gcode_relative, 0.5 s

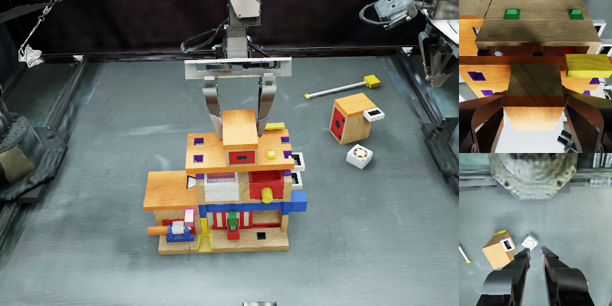R -3 -311 210, 0 0 -100, -100 1 0, 11. L -115 7 197, -51 -2 -86, 3 -100 0, 45. Camera -562 8 586, 72 3 -70, 1 -100 -3

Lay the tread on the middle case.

T1 G91 G1 X0.0 Y0.0 Z0.0 A0.0 B0.0 C0.0 S9.8
T2 G91 G1 X4.2 Y-0.9 Z-3.4 A-0.5 B0.0 C0.5 S0.0
